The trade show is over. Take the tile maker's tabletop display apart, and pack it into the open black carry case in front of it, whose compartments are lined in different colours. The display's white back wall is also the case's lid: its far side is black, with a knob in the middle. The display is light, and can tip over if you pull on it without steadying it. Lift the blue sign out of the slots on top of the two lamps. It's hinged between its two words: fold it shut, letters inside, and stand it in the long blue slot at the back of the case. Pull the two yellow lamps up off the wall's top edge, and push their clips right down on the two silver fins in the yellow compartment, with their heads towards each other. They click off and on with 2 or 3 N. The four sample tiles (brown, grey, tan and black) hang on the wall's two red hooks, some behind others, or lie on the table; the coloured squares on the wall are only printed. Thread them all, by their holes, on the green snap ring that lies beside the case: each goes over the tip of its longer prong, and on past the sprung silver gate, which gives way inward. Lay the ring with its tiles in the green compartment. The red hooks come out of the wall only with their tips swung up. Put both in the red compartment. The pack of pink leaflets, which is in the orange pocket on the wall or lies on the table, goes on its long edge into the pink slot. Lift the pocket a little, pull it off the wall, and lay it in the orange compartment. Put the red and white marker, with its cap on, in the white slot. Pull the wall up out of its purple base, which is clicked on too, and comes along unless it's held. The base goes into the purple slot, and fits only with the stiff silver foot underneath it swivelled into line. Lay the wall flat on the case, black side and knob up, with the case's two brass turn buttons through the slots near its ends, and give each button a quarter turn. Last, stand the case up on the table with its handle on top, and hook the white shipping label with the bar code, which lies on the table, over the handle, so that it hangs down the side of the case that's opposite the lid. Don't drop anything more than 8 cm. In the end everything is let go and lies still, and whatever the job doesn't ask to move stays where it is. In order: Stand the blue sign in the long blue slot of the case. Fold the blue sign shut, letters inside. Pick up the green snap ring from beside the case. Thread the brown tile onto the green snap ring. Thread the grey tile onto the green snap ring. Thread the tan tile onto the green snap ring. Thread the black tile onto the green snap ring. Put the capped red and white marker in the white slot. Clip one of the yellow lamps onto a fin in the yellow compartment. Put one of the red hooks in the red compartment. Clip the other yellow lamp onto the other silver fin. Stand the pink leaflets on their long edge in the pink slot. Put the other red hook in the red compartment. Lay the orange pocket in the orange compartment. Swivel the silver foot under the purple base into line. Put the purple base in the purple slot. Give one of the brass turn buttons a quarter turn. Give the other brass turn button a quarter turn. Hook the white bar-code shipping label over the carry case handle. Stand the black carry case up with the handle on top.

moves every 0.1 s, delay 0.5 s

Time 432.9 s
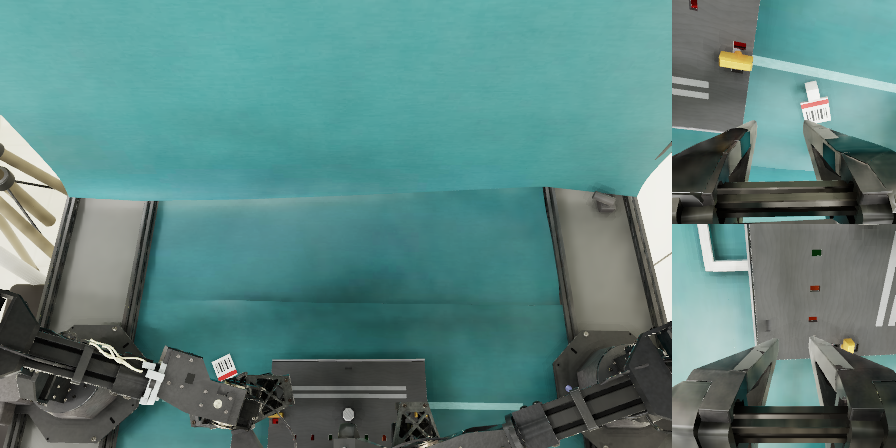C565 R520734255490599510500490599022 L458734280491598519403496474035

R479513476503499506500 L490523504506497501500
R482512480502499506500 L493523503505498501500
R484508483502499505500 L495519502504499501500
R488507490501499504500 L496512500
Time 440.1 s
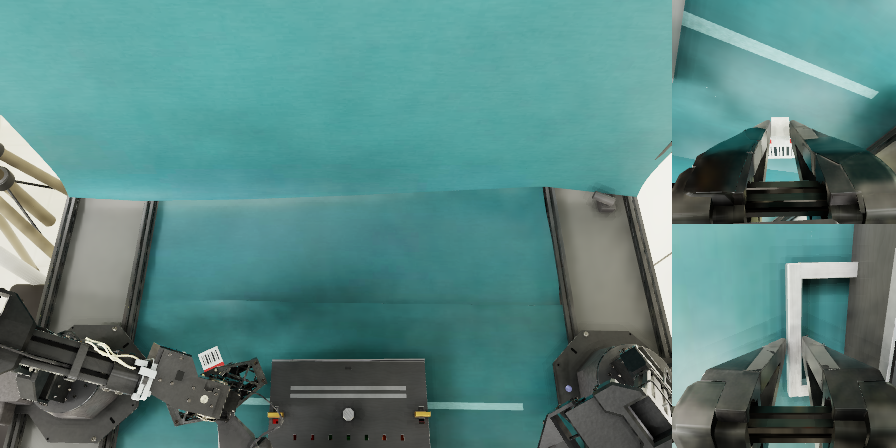C565 R502758239476595519500481598011 L444740286481597516411489456013

L493460506477496499490
R501487502493500500490 L492460507477496500490
R500473503487499500490 L492460507477497500490
R500460506482500500490 L492459508477497499490
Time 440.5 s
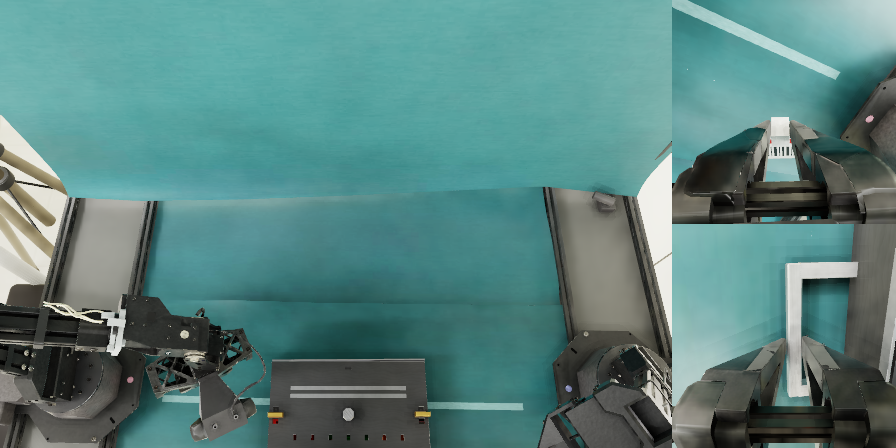C565 R502758239476595519500481598011 L439728289479597489413477458013

R497451507480501502490 L492459507477497499490
R495448509479501503490 L492459508477497499490
R495448512479502503490 L491459508477497499490
R496450515479502503490 L491460509477497500490
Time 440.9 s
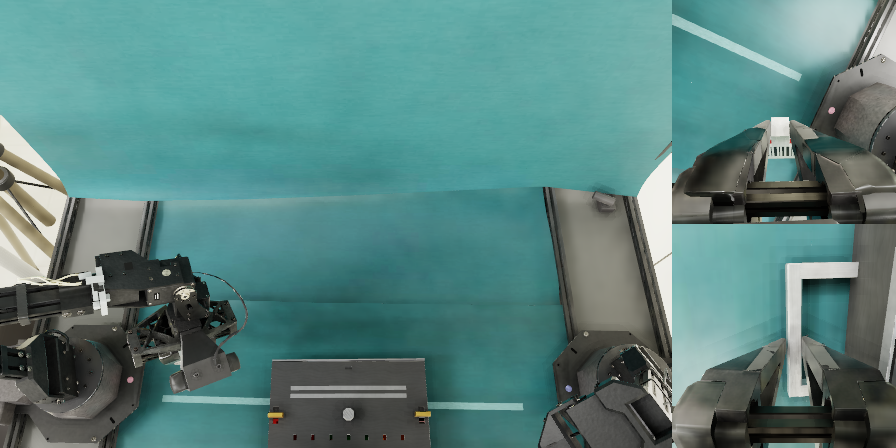C565 R503757240478597513499486599010 L434716292479590463415464462013

R495450517479502503490 L491460509476497500490
R495451520479502503490 L496473506484499499490
R496453522479502503490 L500486504492499498490
R496455525479502503490 L503494502497500498490
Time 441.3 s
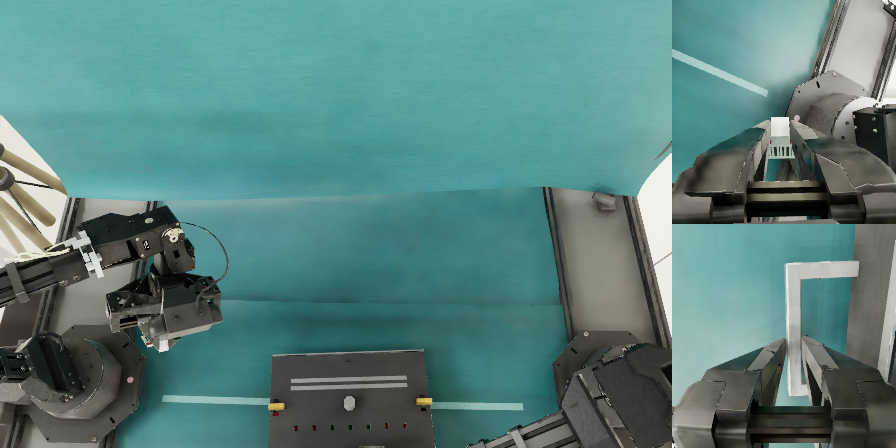C565 R504745242480597490499510600010 L429703295480577440416455470013

R496456528479503503490 L503496502
R496459530479502502490 L503496502
R496461533480502502490 L504496502
R496463534480502503491 L503498501
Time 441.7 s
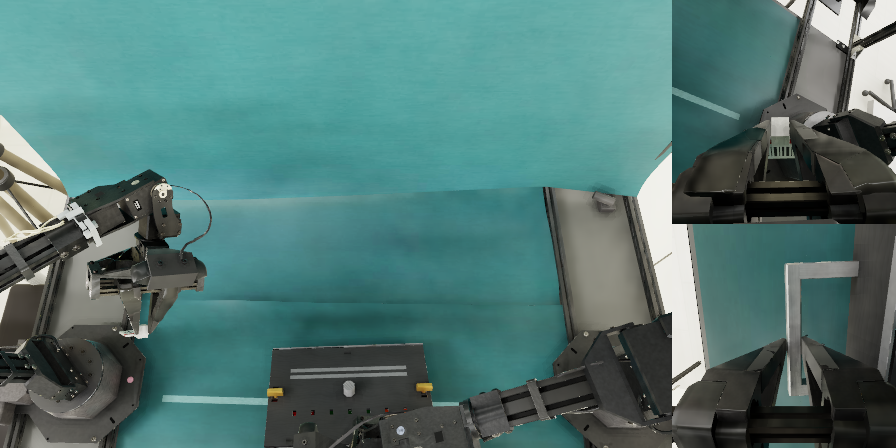C565 R504732247480592467499533594010 L426694296481564426417449477013

R495463536480503503491 L501498501
R495466538480503502491
R495468540480502502491
R495472540479501502490
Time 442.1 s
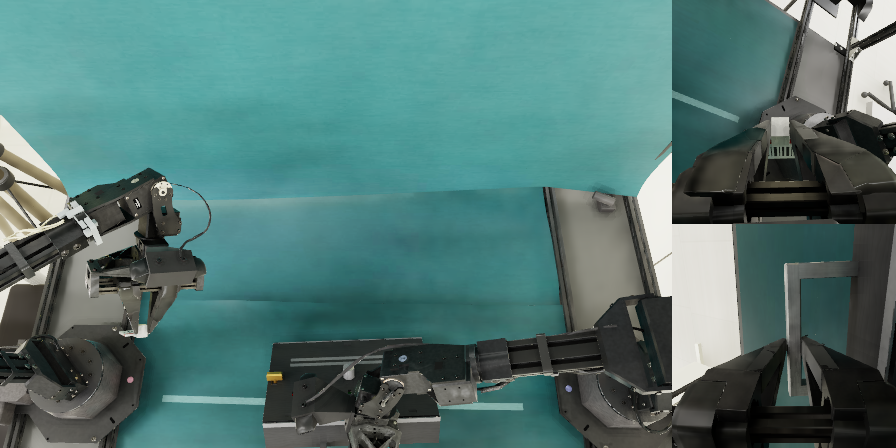C565 R504721255480582446500555583010 L427694297482563425417449477013

R495475540479501502490
R496480538482501502490
R496483534484501502490
R496487531485501502490
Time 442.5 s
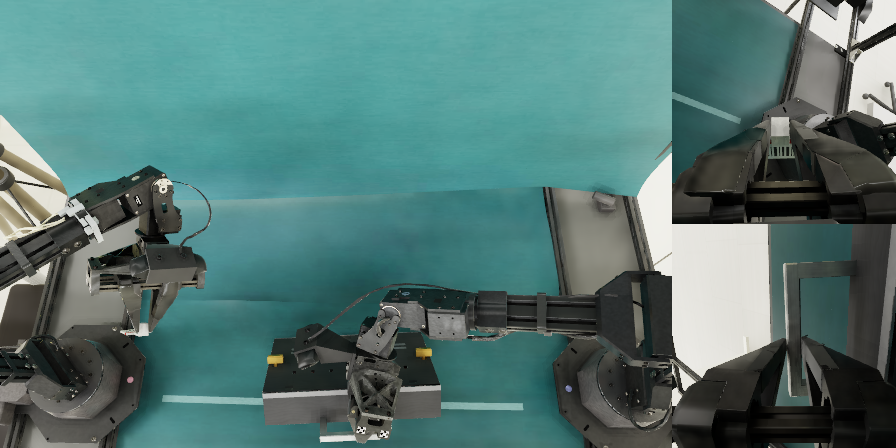C565 R504711266479567429501573568010 L427693297482563425417450478013

R497488531486501502490
R497490530487501502490
R498492530487501502490
R498494528488500502490
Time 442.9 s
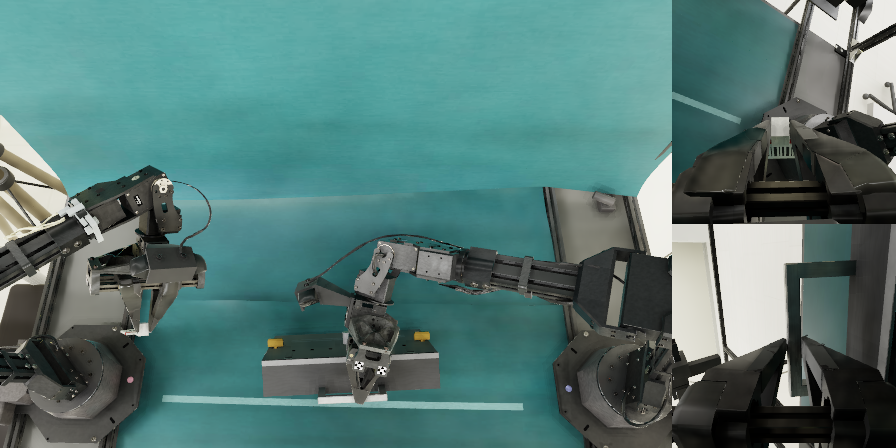C565 R503705278479550416501586550010 L427693297482563425417450478013

R498495525489500503490
R498496522491500503490
R499497514495500503490
R499497512496500503490
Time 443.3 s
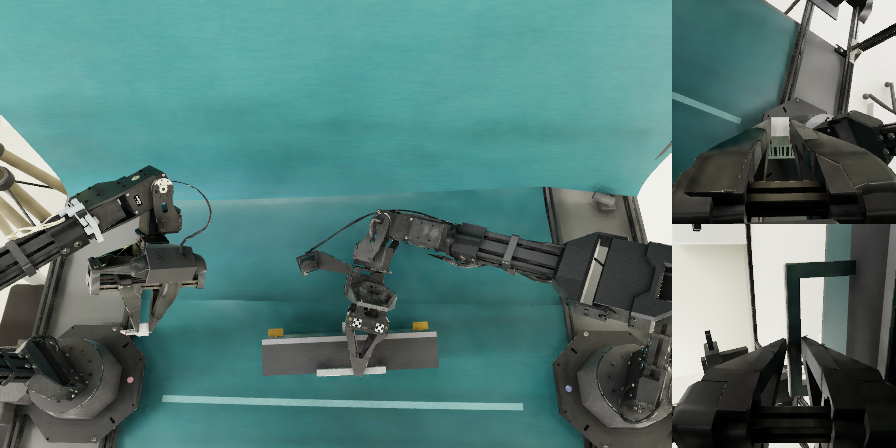C565 R503702287478535409502593536010 L427693297482563425417450478013

R499497511497500503490
R499498513496500502490
R499498512496500502490
R499497513496500503490
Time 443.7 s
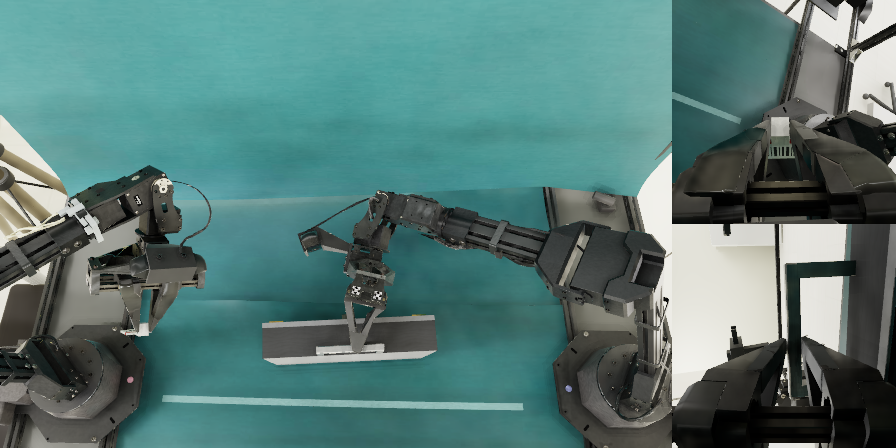C565 R502701293477525406502597525010 L427693297482563425417450478013

R499498512496500503490
R499498509498500503490
R500498507
R500498504
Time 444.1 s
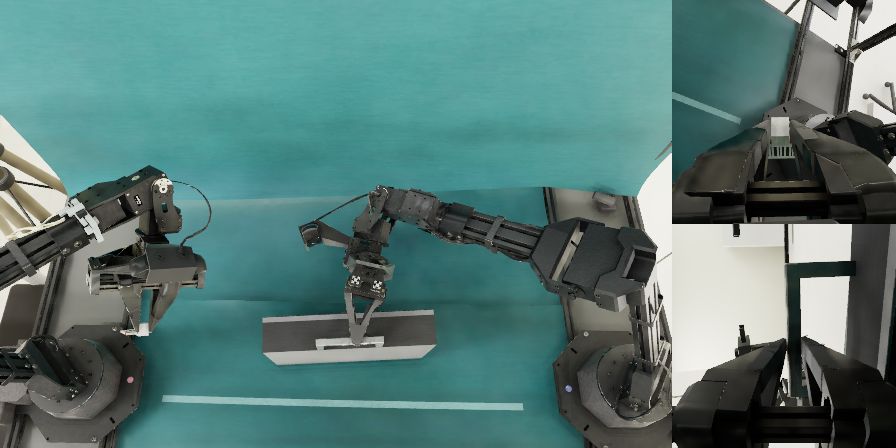C565 R502701296477521405502598521010 L427693297482563425417450478013

R500498505
R500498504
R500498504
R500499504
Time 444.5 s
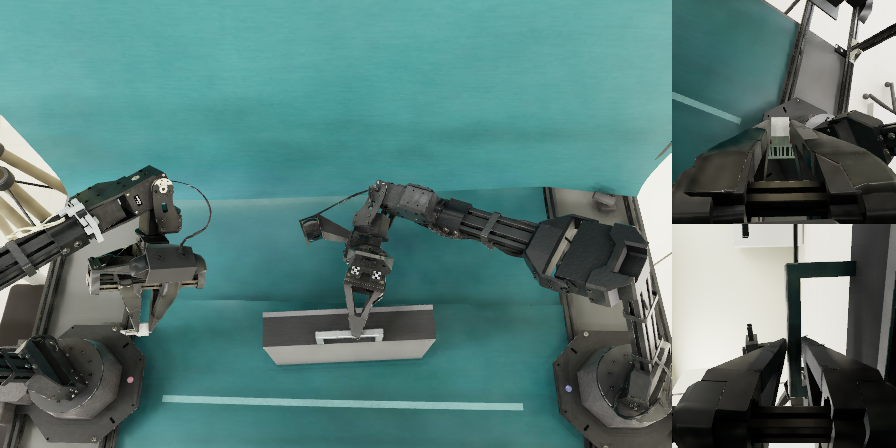C565 R502701298477517404502598517010 L427693297482563425417450478013

R500499504
R500498504500500502515 L507487499498500499490
R499498504500500502515 L515474498497500497490
R500498503500500502512 L519465497496501496490
R499496499 L527470498496502494490
R499496498 L534476500495502492490
R498496498 L536482500495502491490
R501495505 L538488500494502491490
R503495513 L541493500494501490490
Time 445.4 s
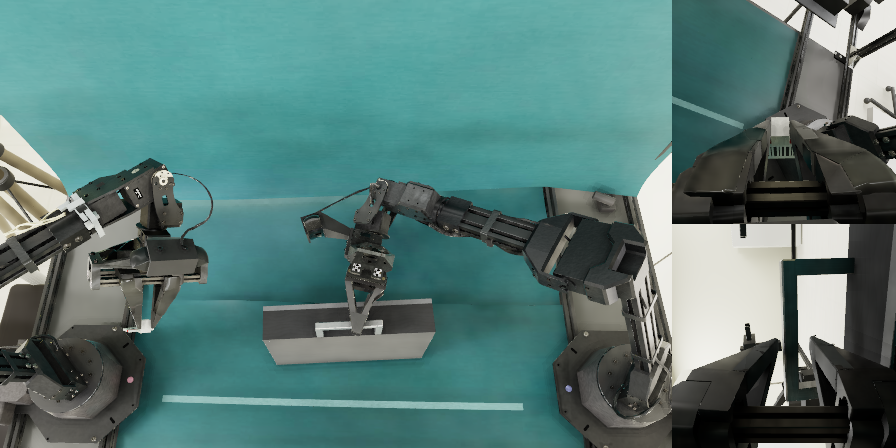C565 R503702300476518404502598518024 L431686297484561423415451479013

R505496519 L543496500494501490490
R514498520 L544497499494501489490
R524500516 L544497497494501489490
R530500512 L544497496494501489490
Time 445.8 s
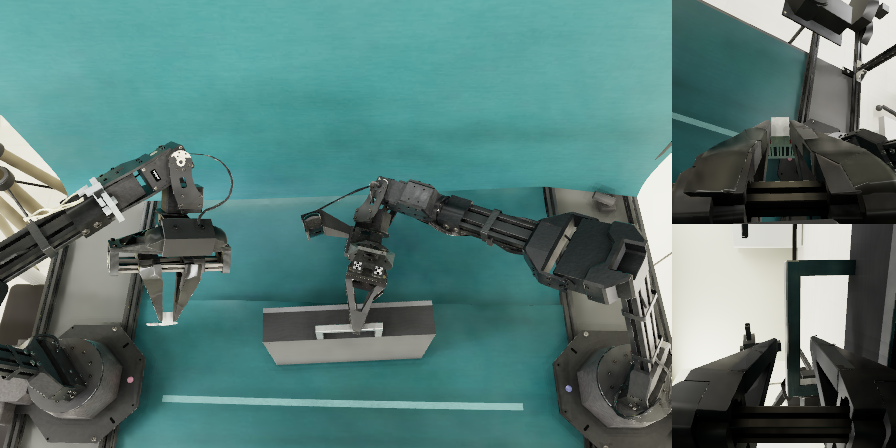C565 R502701300477517404500598518024 L442680298488558419410459484013

R537497506 L543497494493501489490
R542497501 L542497493493501489490
R545498499 L541497493493501489490
R533499498 L530497494495500492490
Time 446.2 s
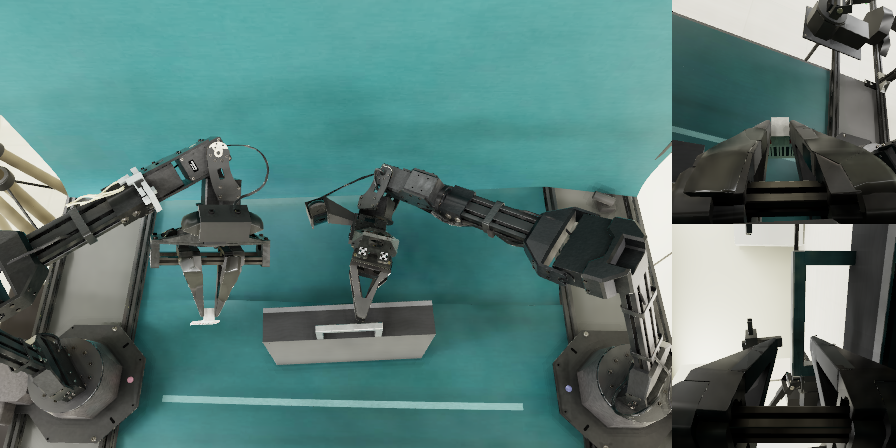C565 R506700306477517404500599517024 L457679299494552415406468488013

R533499499 L529498493495500492490
R538500497 L533498493495501490490
R544500497 L539499492493501490490
R534500499 L529497492495501492490
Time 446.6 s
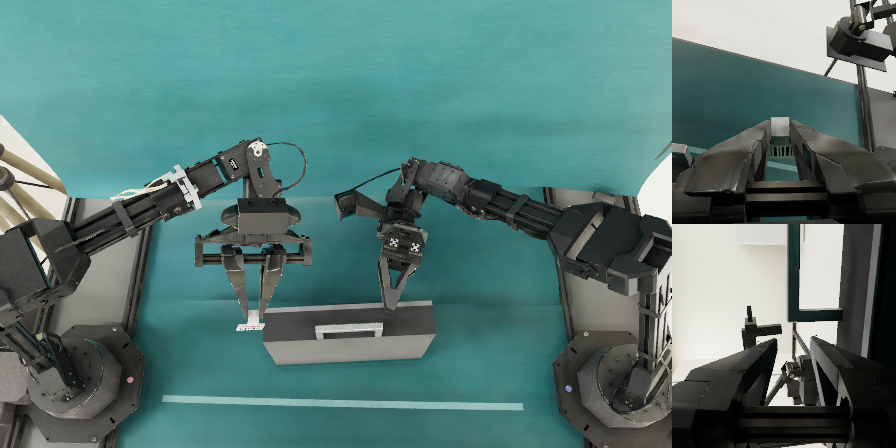C565 R519700308476517404499598517024 L472680298498545411403478491013

R534501498 L527501493495500492490
R538501497 L530505495495500491490
R542501497 L534508495494501492490
R534501498 L526504494495501493490
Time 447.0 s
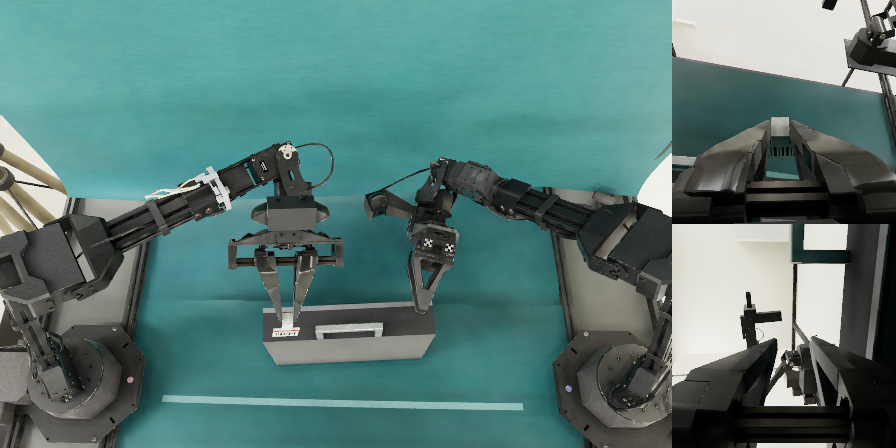C565 R531699308476517404499598518024 L483681297501538408401486493013

R529502498 L516504495497500495490
R526502496 L510504497499500496490
R525502496 L507503498499500496490
R522502497 L505501498500500497490
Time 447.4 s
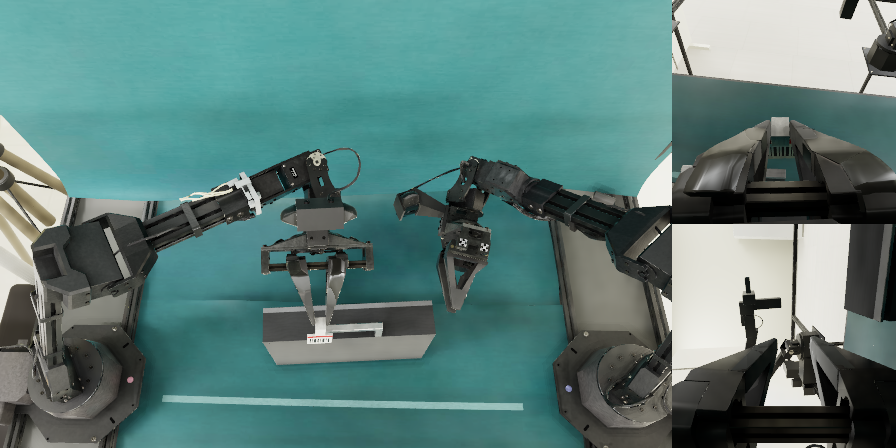C565 R542699308476517404498598518024 L494685297503532405400493494013

R518502497 L504500497
R515502497 L504498497500500497490
R513502497 L503498497500500497490
R512502497 L503497496
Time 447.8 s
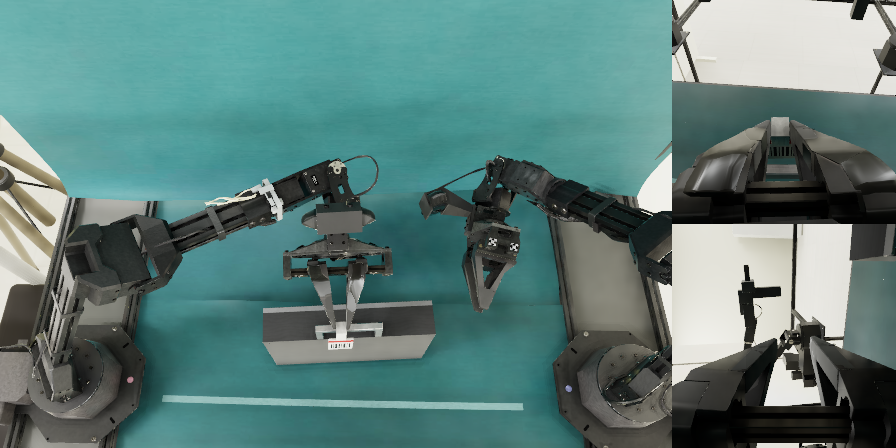C565 R551699308476517405498598518024 L498690297504529404400496495013

R512502497 L503497496
R512502498 L503496496
R510502498 L503495496
R507502498 L502493496
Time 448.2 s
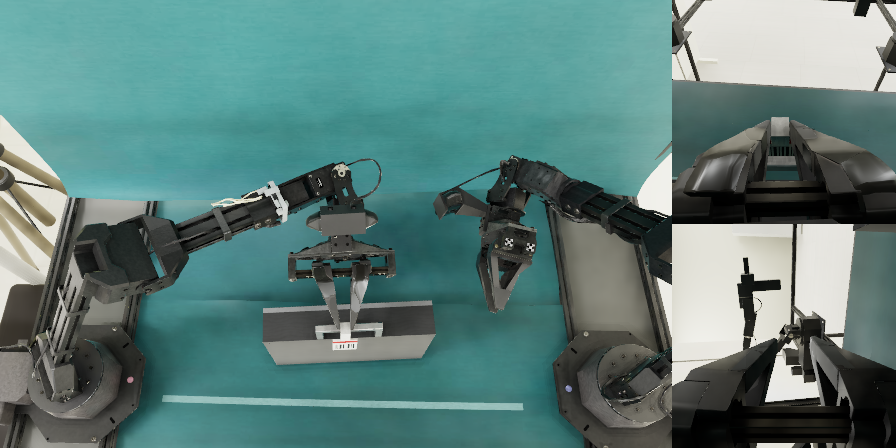C565 R555699308476518405498598518024 L499692297504528404400497495013

R505503497 L501493496
R504502496 L501492495
R504502497 L500492495
R502501498 L500492496
